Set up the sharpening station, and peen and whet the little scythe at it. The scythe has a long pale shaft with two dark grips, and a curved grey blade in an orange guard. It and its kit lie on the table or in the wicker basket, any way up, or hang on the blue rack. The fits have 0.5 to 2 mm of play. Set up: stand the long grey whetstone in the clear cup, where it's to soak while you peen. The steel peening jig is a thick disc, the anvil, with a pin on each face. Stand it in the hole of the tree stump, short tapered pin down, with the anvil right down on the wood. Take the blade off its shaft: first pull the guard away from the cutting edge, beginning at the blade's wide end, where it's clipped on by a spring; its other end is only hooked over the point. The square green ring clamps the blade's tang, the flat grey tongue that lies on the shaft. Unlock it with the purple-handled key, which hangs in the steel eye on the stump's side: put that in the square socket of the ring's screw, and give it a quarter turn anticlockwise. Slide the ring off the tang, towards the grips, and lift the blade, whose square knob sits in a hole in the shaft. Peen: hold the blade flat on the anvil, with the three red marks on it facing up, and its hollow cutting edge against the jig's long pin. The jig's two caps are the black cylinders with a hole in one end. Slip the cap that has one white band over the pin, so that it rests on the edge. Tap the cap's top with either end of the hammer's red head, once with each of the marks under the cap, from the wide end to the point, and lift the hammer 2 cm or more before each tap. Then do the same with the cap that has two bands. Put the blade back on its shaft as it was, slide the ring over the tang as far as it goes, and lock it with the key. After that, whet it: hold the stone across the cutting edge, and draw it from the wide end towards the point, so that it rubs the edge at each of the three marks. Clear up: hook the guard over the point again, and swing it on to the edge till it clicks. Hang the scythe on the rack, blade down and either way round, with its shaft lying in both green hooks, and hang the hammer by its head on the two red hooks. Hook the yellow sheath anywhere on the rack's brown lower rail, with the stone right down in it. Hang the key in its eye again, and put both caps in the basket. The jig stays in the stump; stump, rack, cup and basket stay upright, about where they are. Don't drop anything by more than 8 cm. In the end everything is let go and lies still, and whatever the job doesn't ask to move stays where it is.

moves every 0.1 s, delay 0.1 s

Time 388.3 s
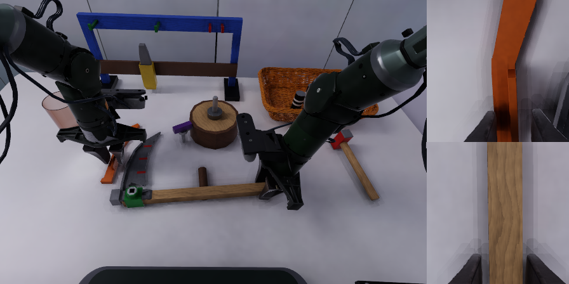C549 R527607309476597493491505599029 L447604325497600500600503500024

R500500501500500500471 L500500500500500500476
R500500500500500500481 L500500500500500500490
R500500500500500500481
R500500500500500500480
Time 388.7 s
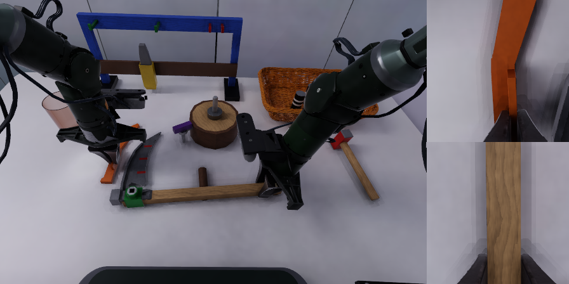C549 R527607309476597493491505599020 L447604325497600500600503500005

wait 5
L500498500
L500496500
L500496500
L500496500
L507484501500498500496
L514472501500496500496
L526471503499492500496
L538474504499490499496
L539481503499490499496
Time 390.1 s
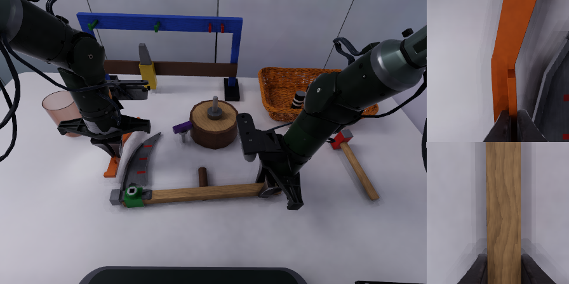C549 R527607309476597493491505599020 L451598326497600499600503505005

L541490502498490499496
L541497501497489499496
L540501501497489499496
L530501500497492499496
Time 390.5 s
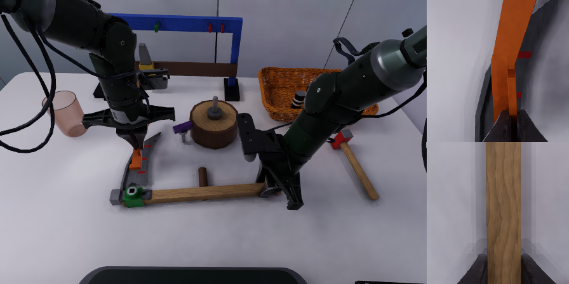C549 R527607309476597493491505599020 L464595327497600499599503515005

L524504499498493499496
L520507499498494499496
L519509499498495500496
L518509499498496499496
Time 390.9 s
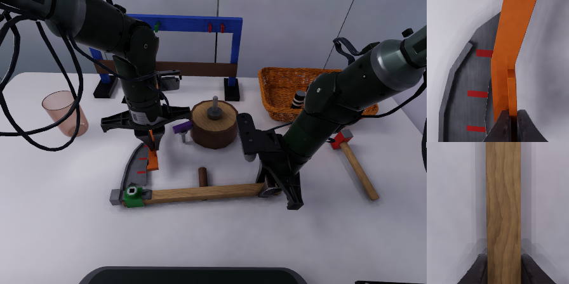C549 R527607309476597493491505599020 L470597328498600497597503522005

L515507499499496499496
L514505499499497499496
L513504500499497499496
L514504500
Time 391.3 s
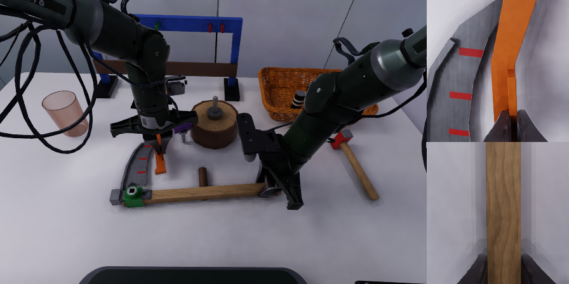C549 R527607309476597493491505599020 L473599328497600496597504525005

L513504499499497499496
L512503499
L509501499
L508500499
